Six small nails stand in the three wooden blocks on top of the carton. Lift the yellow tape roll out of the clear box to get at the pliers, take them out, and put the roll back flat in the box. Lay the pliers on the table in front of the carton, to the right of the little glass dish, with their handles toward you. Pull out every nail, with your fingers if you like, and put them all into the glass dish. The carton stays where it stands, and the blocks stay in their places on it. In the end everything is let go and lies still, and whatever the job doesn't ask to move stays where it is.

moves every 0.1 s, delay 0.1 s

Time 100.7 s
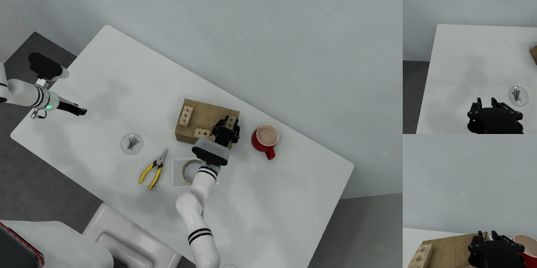C573 R529710326538533586592499460028e511654211 L402709333513597522588500452029e341628301

R501502508502501500500
R502502507502501499500
R499500505
R499499503
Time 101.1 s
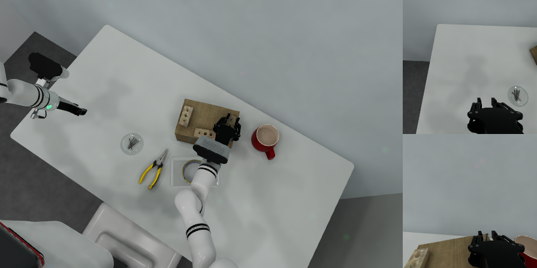C573 R530711328540531587591500459028e509655213 L402709333513597522588500452029e341628301

R499499502
hold
hold
hold
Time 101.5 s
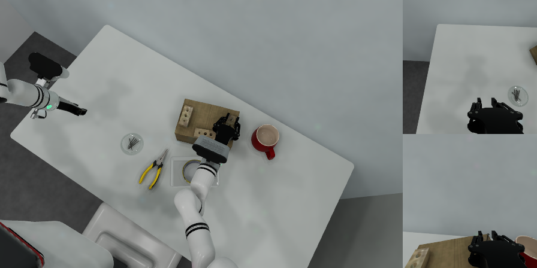C573 R530710328539531587591500459028e508655214 L402709333513597522588500452029e341628301

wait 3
R500500500500500500473
R500500500500500500473
R500500500500500500485
hold
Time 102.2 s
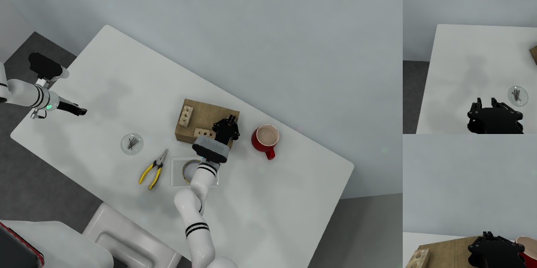C573 R530710328539531587591500459004e508655214 L402709333513597522588500452029e341628301

hold
hold
R500494500
R500489500
R503484499
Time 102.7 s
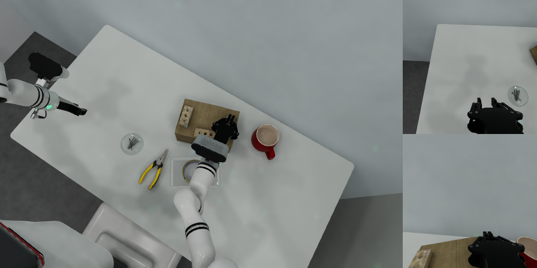C573 R528708329539531587591500459004e509655213 L402709333513597522588500452029e341628301

R505483498
R503485498
R501488498
R485494496495498500496
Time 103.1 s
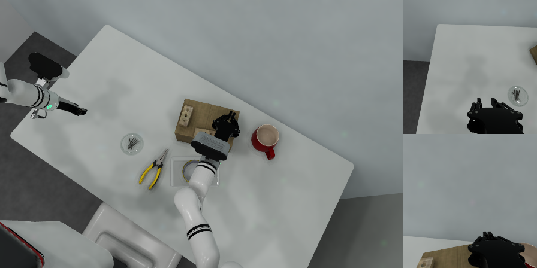C573 R528702328539531587591500459004e513652212 L402709333513597522588500452029e341628301

R472497494492495501496
R469498495493495502496
R473499494493495501496
R469500495492494501496
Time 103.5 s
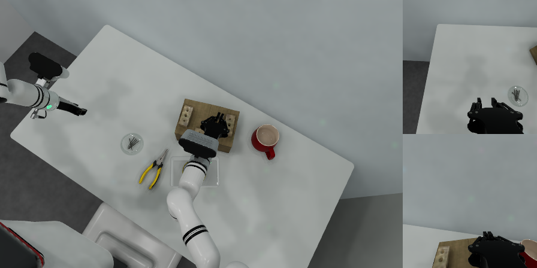C573 R516702326532541586594497466004e515650213 L402709333513597522588500452029e341628301

R467499495492494500496e500496508
R480499497495497500496e498500504
R478501496495497501496
R470501494493495500496
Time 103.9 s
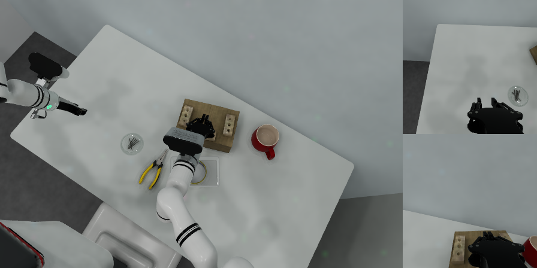C573 R503702324526550583596494474004e515647217 L402709333513597522588500452029e341628301

R462499495492494501496
R478500497495497501496
R477500497495496501496
R471501494492495500496
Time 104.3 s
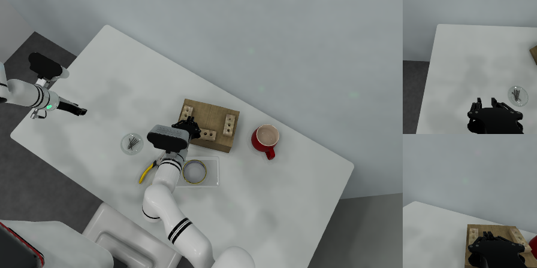C573 R494702322521557580598493480004e514645221 L402709333513597522588500452029e341628301

R461499496492493501496
R476499498495496501496
R477500497495496500496
R471501494493495500496
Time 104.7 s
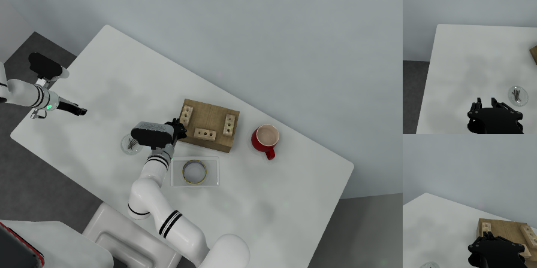C573 R483702321515564575599492487004e512643228 L402709333513597522588500452029e341628301

R461499494492493501496
R476499497495496500496
R476503497494496500496e488500510
R471509494492494501496e485500513
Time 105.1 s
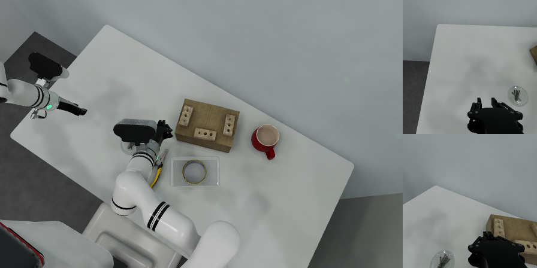C573 R469703319509572569600492496004e507640234 L402709333513597522588500452029e341628301

R462510493491493502496
R478506496494496500496
R480511497494496500496
R478521496492494500496
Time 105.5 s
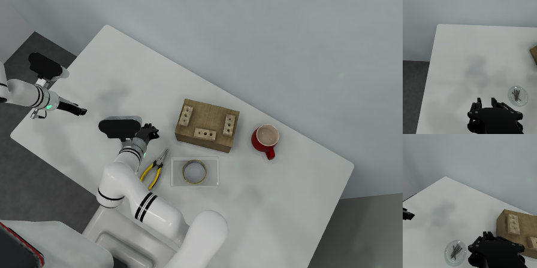C573 R459708317503579561600492504004e501640239 L402709333513597522588500452029e341628301

R471524495491493501496
R482514497495496501496
R483516497495496501496
R482525497493495500496
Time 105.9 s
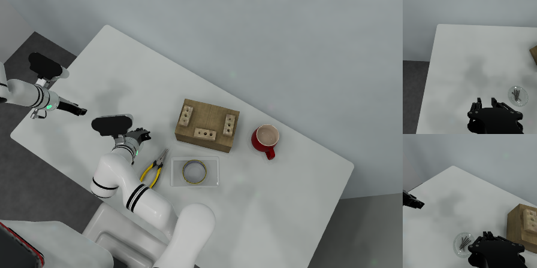C573 R452714316499584555599494511004e496639242 L402709333513597522588500452029e341628301

R476529495491494501496e481495511
R483518496495496501496e489492509
R487516499496496501496
R489522498494495500496
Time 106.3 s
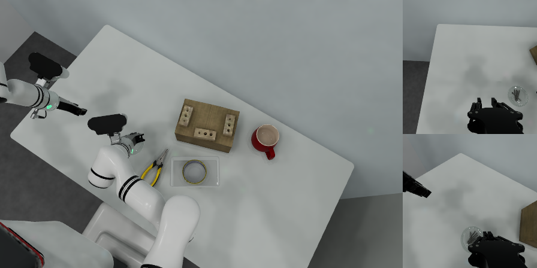C573 R445725315495589546598496519004e489639245 L402709333513597522588500452029e341628301

R488523497494496501496
R487518497495497501496
R491513498496498501496e488495506
R492511498497498501496e491493506
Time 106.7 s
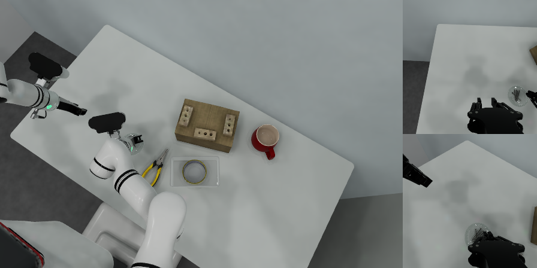C573 R441732314492591540597499523004e485639246 L402709333513597522588500452029e341628301

R496508500498498500496
R497508499498498500496
R496508499498498500496
R497507499
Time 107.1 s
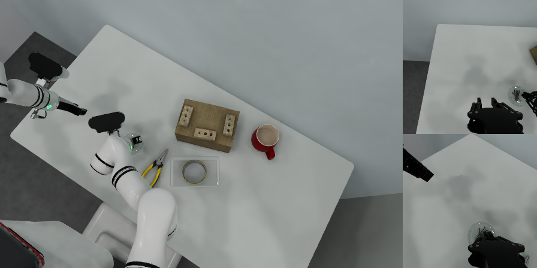C573 R440735314491593537597499526004e481638247 L402709333513597522588500452029e341628301

R496507498498499501496
R497507498498498500496e492496504
R498504499e494493504
R498500501
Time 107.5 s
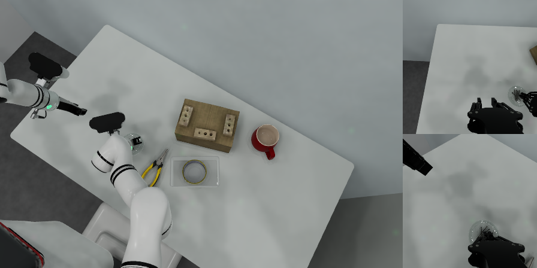C573 R439738314490593535596500528004e479638248 L402709333513597522588500452029e341628301

hold
hold
hold
R501496500499500500525
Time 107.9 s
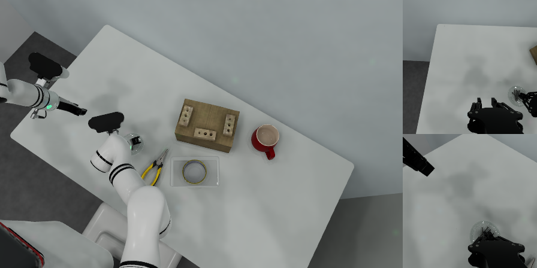C573 R439737314490593535596500528007e479636248 L402709333513597522588500452029e341628301

R501491500499500500525
R502477499500500500519
R503465497
R511458489
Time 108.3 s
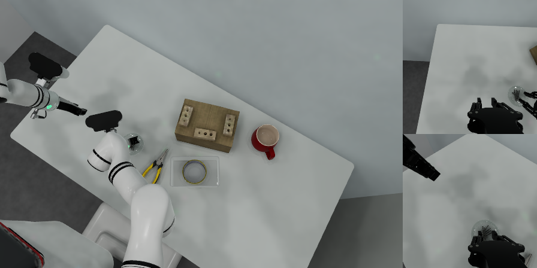C573 R438729312489594534596501528028e484632249 L402709333513597522588500452029e341628301

R518455479
R522460473e540469497
R523464472e536471494
R516479484
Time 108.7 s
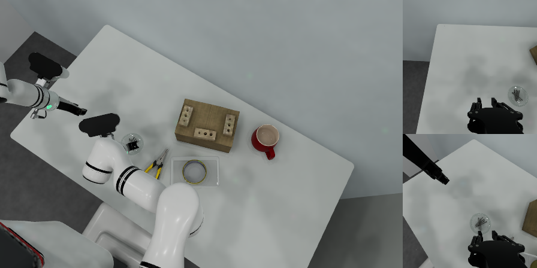C573 R444712300490593534596501528028e497622249 L402709333513597522588500452029e341628301

R508493498
R503500501
hold
hold
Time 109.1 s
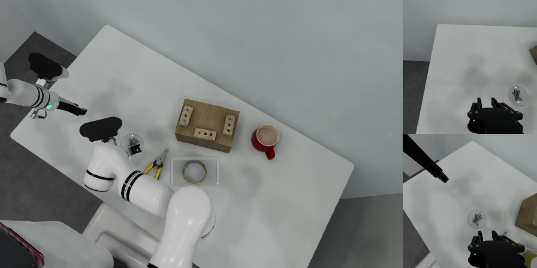C573 R445711300490593534596500528028e500620249 L402709333513597522588500452029e341628301

hold
hold
hold
hold
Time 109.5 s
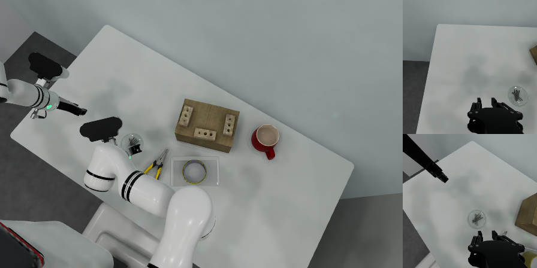C573 R446711300490593534596500528028e500620249 L402709333513597522588500452029e341628301

hold
hold
hold
hold
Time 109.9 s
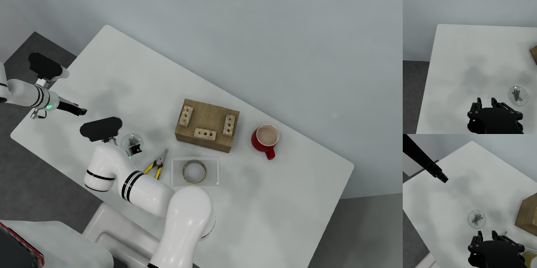C573 R446711300490593534596500528028e500620249 L402709333513597522588500452029e341628301

hold
hold
hold
hold
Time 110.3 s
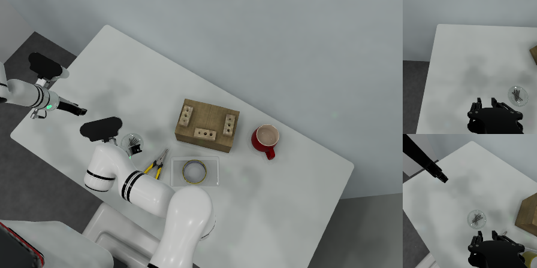C573 R446711300490593534596500528028e500620249 L402709333513597522588500452029e341628301

done
